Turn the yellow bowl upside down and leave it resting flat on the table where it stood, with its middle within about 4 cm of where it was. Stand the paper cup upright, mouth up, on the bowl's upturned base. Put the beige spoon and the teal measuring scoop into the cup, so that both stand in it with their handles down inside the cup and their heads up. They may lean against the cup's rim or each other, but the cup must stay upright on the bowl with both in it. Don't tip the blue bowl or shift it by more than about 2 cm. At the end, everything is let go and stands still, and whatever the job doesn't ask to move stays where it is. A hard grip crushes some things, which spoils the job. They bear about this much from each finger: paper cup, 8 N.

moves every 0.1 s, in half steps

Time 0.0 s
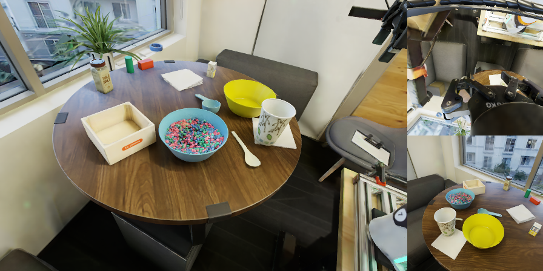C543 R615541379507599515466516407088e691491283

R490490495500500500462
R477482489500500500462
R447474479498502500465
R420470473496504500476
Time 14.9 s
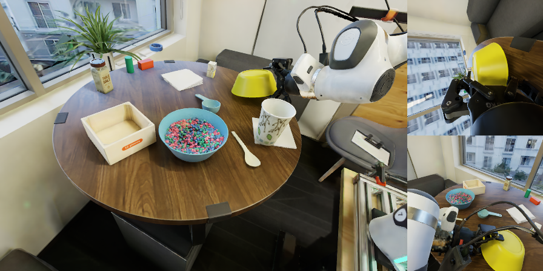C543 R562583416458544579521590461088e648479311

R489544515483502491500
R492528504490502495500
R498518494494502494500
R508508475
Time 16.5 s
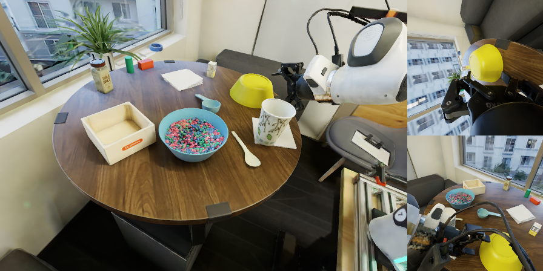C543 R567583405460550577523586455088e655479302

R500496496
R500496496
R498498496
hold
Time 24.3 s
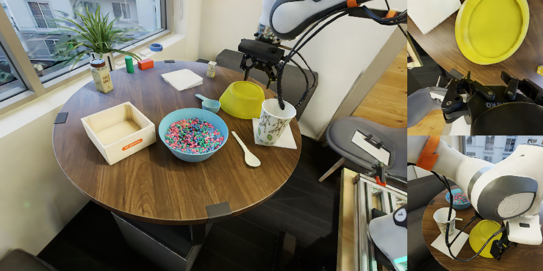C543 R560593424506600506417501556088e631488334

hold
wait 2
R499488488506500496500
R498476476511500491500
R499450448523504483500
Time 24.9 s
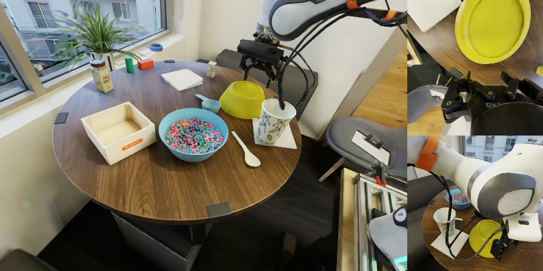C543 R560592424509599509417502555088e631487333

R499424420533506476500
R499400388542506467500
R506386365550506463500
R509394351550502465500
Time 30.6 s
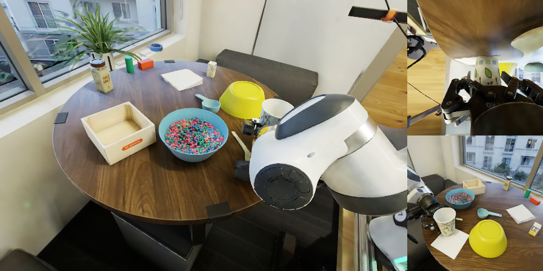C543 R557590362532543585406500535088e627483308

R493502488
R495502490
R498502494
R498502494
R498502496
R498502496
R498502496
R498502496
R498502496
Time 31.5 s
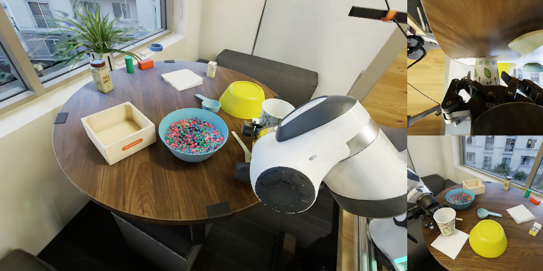C543 R557590361531543585406500534088e627483308

R498502496
hold
hold
R504500498
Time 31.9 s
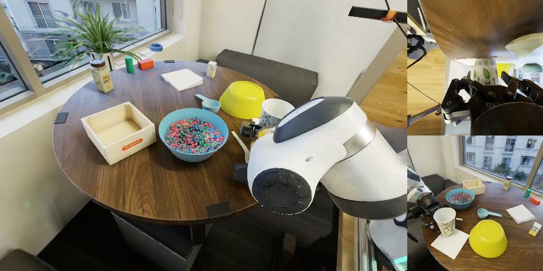C543 R556591360531543585406501534088e626484309

hold
hold
hold
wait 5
R500490500500500500490
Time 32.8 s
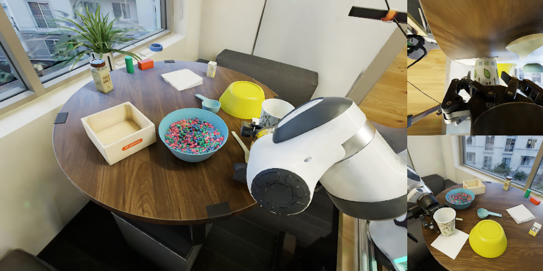C543 R557591360532543585406500535087e626484309

R500484500500500500490
R502466500500500500493
R502448500
R504426500
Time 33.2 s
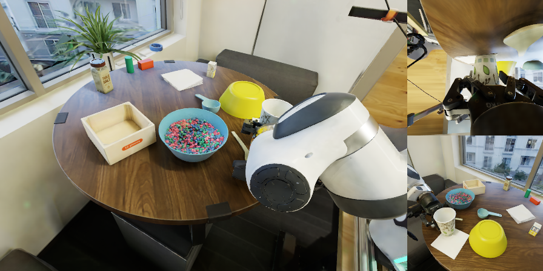C543 R556588360533542584407499537078e628483308

R504410500
R504394504
R504386508
R500392530
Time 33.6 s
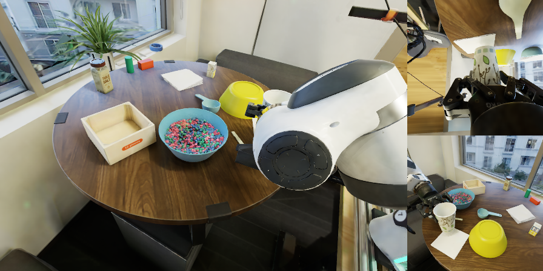C543 R556574361533542585407499537079e635481305

R497402550
R491426581
R485446605
R474468624
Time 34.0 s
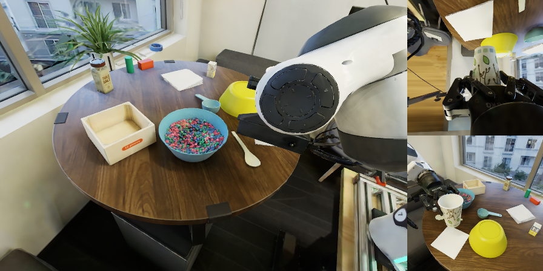C543 R555563371534543584408499538079e639480304

R464484633500494498500
R458496635500492498500
R454506633500492496500
R452510627500492496500
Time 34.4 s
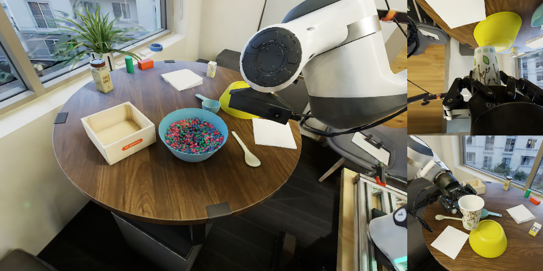C543 R553561389535543584408498539079e636481309

R452512623500492496500
R456510601500490496500
R461506581500490496500
R467502550500490496500
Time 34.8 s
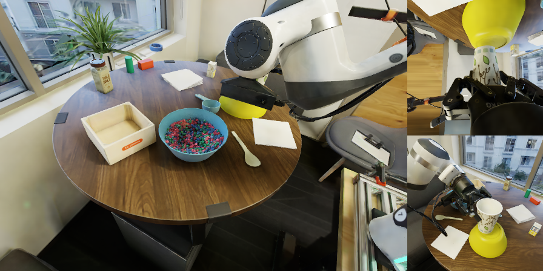C543 R549562403535542583408499539079e630483315

R472500530500490496500
R477498517500490496500
R481498515500490496500
R483498515500490496500
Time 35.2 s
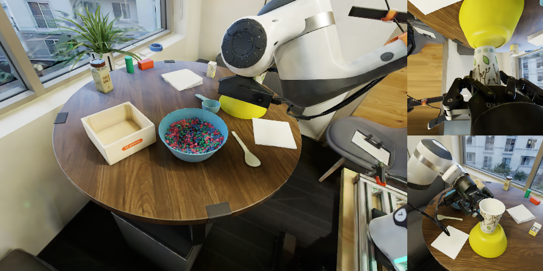C543 R548563404535542584408499539079e629483316

R483498513500490498500
R487500513500492498500
R493500508
R496500504
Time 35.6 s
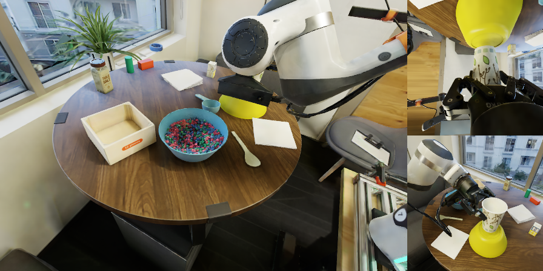C543 R547562406533542585407500536079e629483316

hold
hold
hold
hold
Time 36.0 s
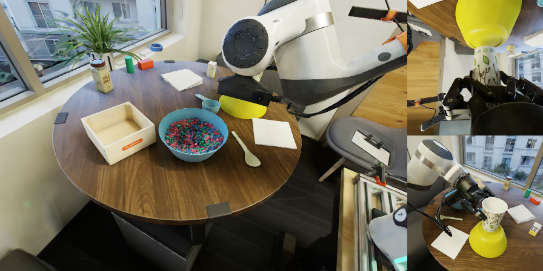C543 R546562406532542585406500535079e629483316

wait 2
R500508502
R498518502
R496532500
R496542500
R496540498
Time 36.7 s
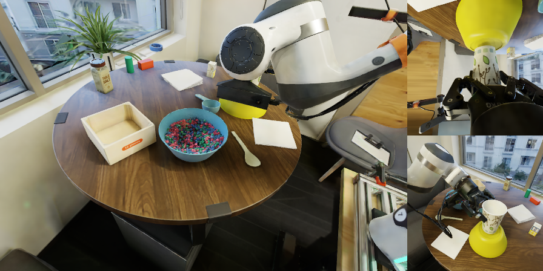C543 R546566406532542585406502535079e628484317

R498534496
R498522496
R500512494
R500506496
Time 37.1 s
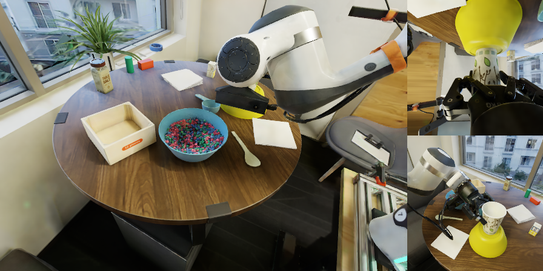C543 R546569406533542585406502535079e626485318

R500502496
R500502496
R500502496
R500502496
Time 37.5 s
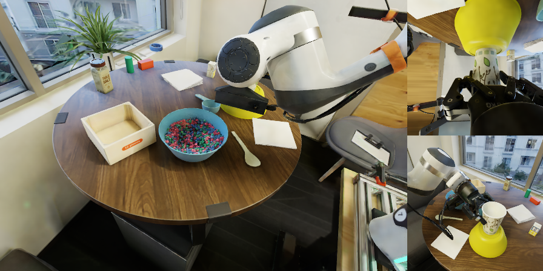C543 R545569406532542585406501535079e626485318

R502502496
R502502496
R502502496
R502502498
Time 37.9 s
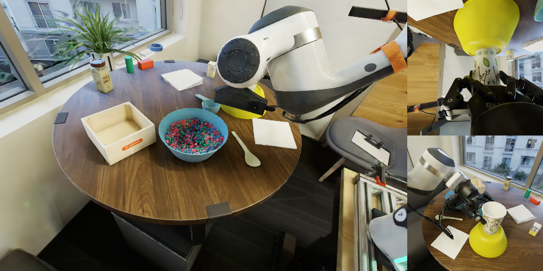C543 R545569405532542585407500535079e626485318

R504502498
R504502500
R504500500
R502502494500500500509
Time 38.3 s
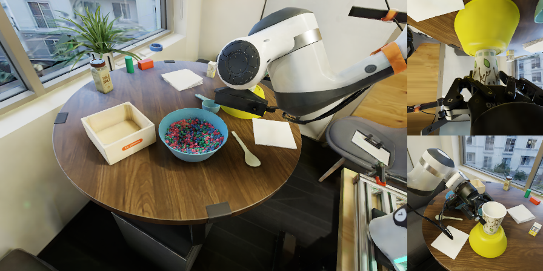C543 R545570405532542585406500535080e626485318

R499504488500500500509
R492508472500500500507
R488512461
R482508441
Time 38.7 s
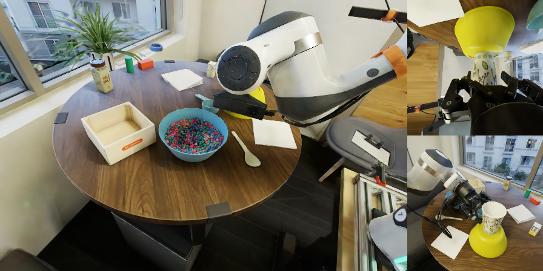C543 R543571402530542586406499534088e625485317

R479502425
R483496425498506498500
R488494433498508498500
R495492456498508498500
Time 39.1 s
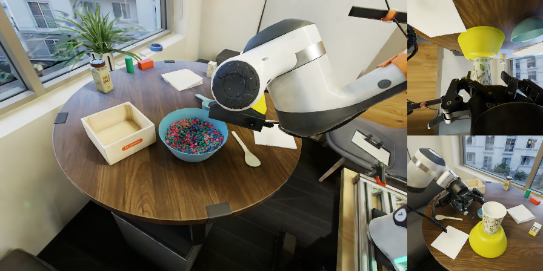C543 R540571392529541587405499532088e624485315

R501494478498508498500
R503496492496510498500
R506496496496510498500
R506496496496510498500
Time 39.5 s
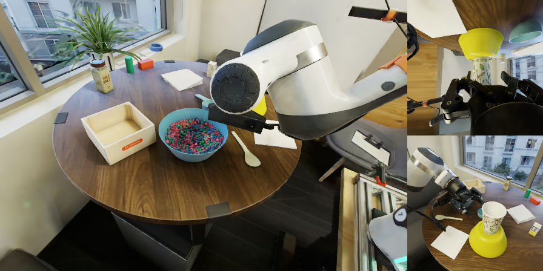C543 R539571390529541587405499532088e624485315

R504498496496508498500
R502498496496506498500
hold
hold
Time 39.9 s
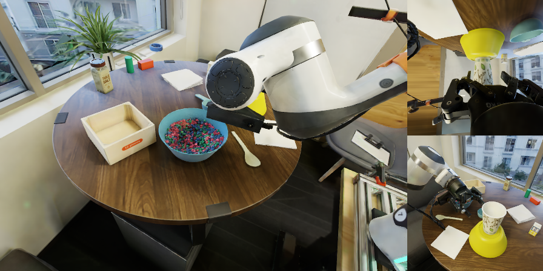C543 R540570390532542585407499535088e623485315

hold
hold
hold
hold
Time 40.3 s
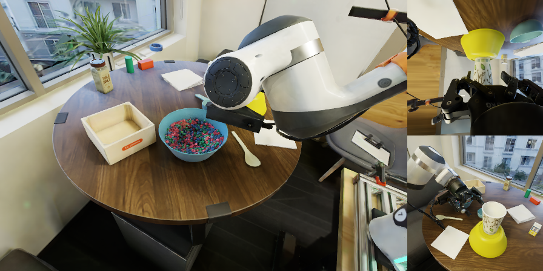C543 R540571390532542585407500535088e623486316

hold
hold
hold
hold
R501502482494494500468
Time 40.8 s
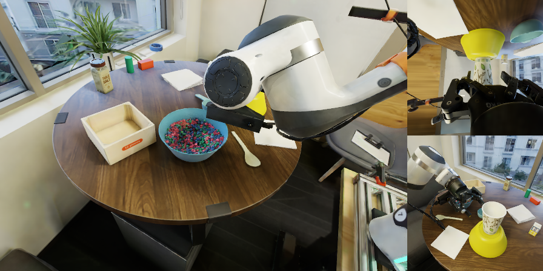C543 R540571390532542585406501535086e623485315

R504506464490488501468
R509514423478476501471
R517518389468464504481
R529522354458450505492
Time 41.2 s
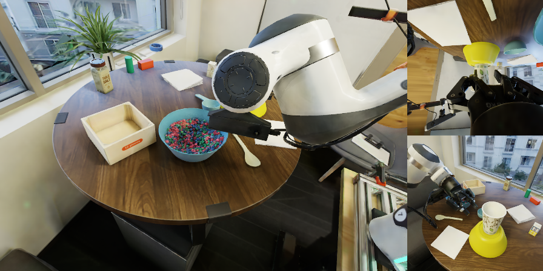C543 R537575379524553581403505525055e628484312

R540522333454442505500
R547522323454438505500
R551526320454438505500
R547530331458442507500
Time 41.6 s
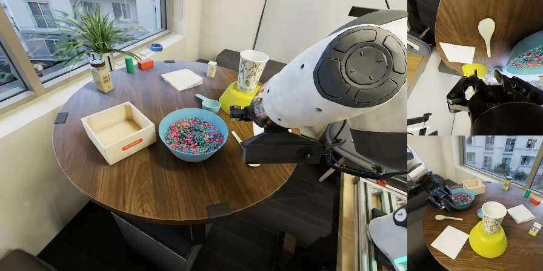C543 R539579352501573568400507494055e646479301

R542532345460446507500
R537528383468458506500
R531524416474468506500
R523516454484480505500
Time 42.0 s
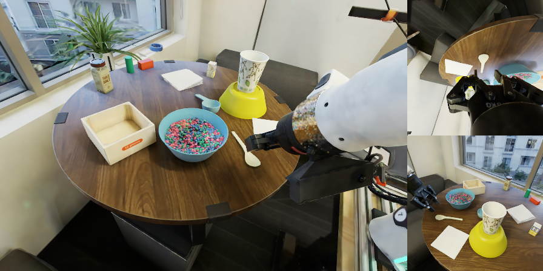C543 R542582333488583555404504473055e659479297

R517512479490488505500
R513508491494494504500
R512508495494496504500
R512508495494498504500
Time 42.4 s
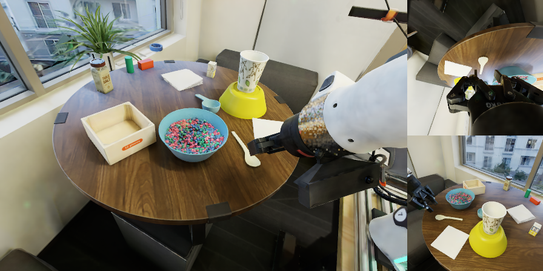C543 R542583332486583553405503470055e661479296

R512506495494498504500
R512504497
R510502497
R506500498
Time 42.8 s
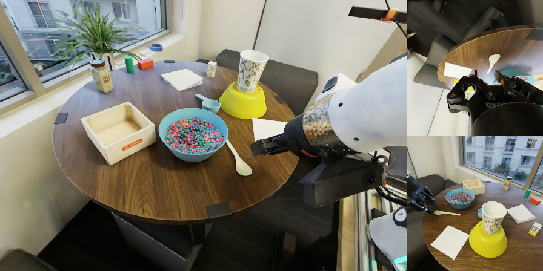C543 R544584331484584551405501469055e663479297

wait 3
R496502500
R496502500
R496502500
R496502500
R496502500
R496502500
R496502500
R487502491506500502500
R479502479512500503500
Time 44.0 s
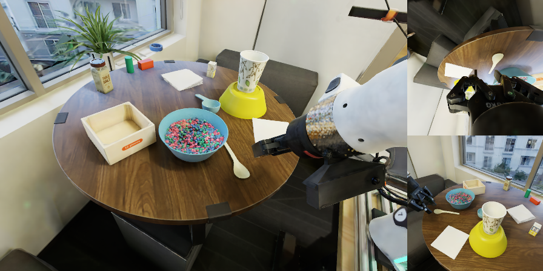C543 R544584330484584552405501469055e663480296

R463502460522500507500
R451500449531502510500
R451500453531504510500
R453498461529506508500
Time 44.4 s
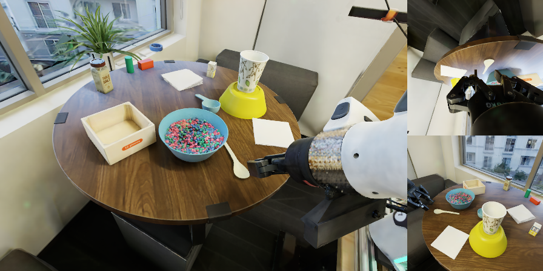C543 R539585322479577560406500467055e659479295

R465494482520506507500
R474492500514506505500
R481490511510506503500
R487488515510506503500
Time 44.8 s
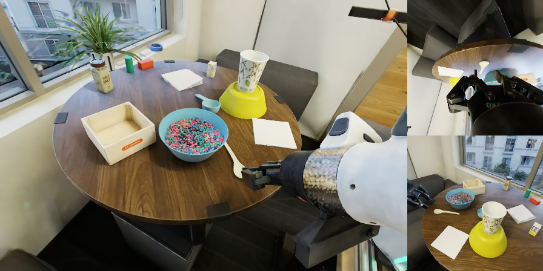C543 R537586319479575563405501468055e654479295

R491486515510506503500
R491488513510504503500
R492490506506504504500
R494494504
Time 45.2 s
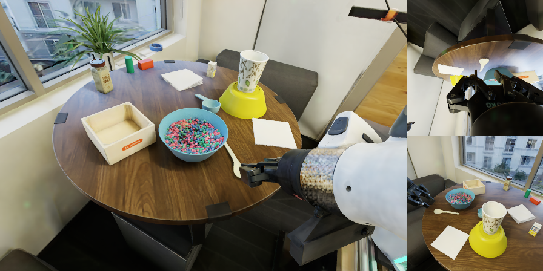C543 R536584320479572566405500469055e653479295

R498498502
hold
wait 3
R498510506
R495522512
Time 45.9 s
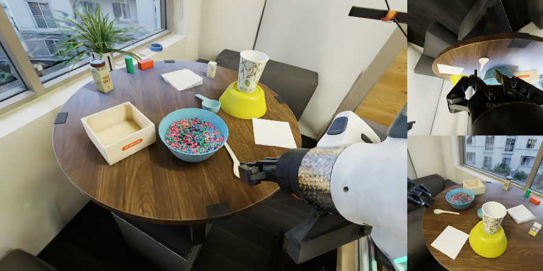C543 R535584321479572566405500470055e652479296

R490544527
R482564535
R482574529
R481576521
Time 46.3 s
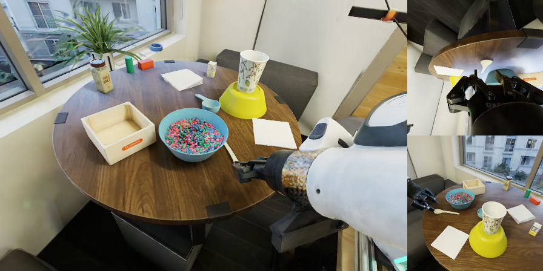C543 R534591327480570568404501471055e646479298

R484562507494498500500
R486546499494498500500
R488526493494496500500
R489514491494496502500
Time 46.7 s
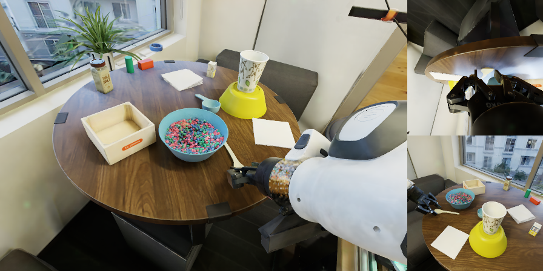C543 R533598328481571568404502471055e640480301

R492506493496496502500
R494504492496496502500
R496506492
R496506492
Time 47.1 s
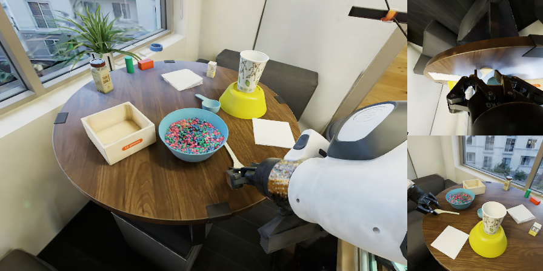C543 R533598328481571568404502471055e640480301

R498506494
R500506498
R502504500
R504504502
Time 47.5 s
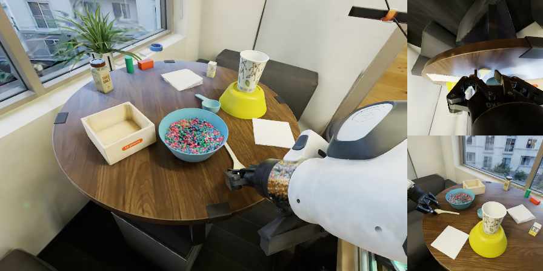C543 R532598327479572567405500470055e640480301

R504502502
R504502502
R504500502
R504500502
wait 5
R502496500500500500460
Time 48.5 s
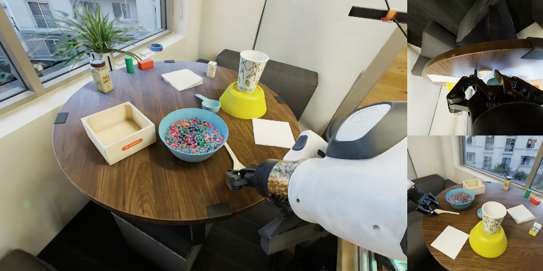C543 R532599327480572566405501470054e639480301

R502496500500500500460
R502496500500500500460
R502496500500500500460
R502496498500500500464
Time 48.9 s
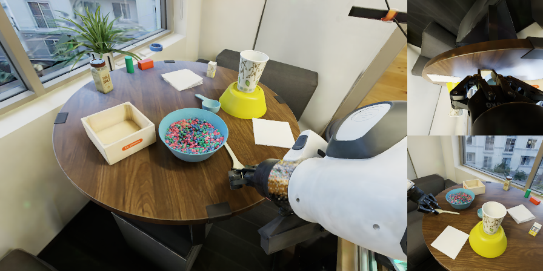C543 R532599327479572566405501470036e640480301

R502498498500500500464
R502498498500500500464
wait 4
R502492498
R502484498
R506466498
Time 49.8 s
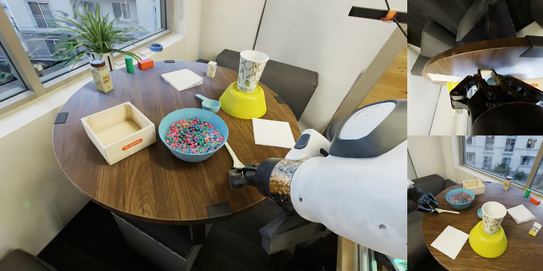C543 R532597327479572566405500470036e641480300

R508450496
R510436497
R512430497
R512428507503496490490
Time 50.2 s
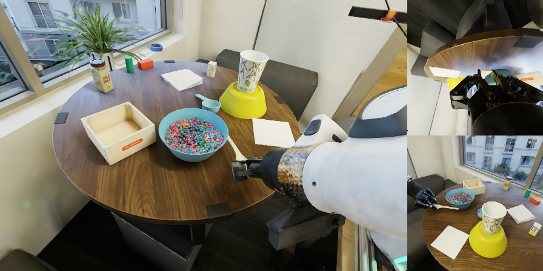C543 R532589326478572565405499469036e647479298

R513432517507492484490
R512436531510486475490
R508438540512482469490
R501436542512478465490
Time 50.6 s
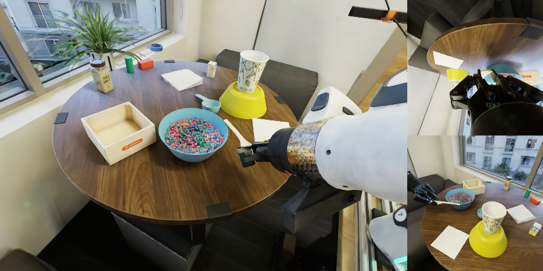C543 R533580330479571567408509461036e653479296

R497434544512478465490
R495436542512478463490
R495438542512478463490
R497440540512478463490
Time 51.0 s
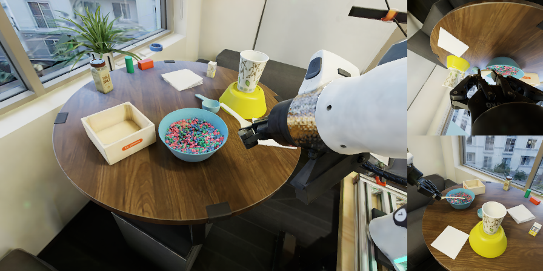C543 R533571337481570569417526451036e656479296

R497440540512478461490
R497440540512478461490
R495438540512480461490
R495438542510480463490
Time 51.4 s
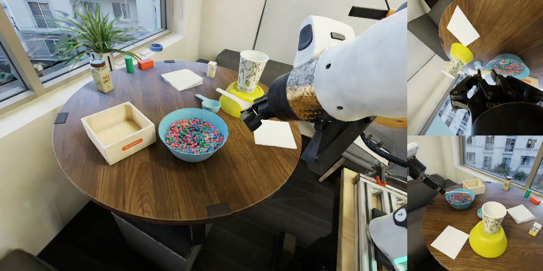C543 R532562343483568571430542443036e657479297

R495440542510480463490
R495440542510478461490
R495440542512478461490
R495440540512478461490
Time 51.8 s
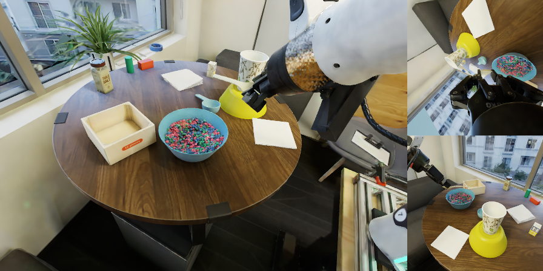C543 R532553350485567573445556437036e658479297

R495440542512478463490
R493438545512478463490
R493436547512478463490
R493436549514478463490
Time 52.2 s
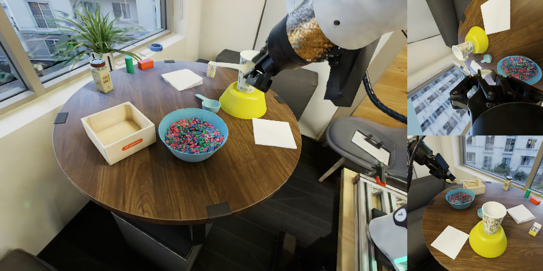C543 R531545356486566574464566434036e658479298

R493436549514478463490
R495440550514478461490
R497442550514478461490
R501448552512480461490
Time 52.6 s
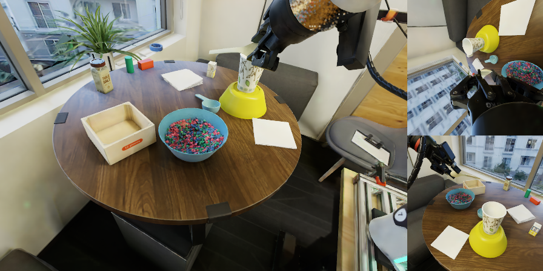C543 R531537362486564575484574434036e658479299

R505454552510480461490
R507460552509480459490
R509462552507480459490
R509462552507480459490
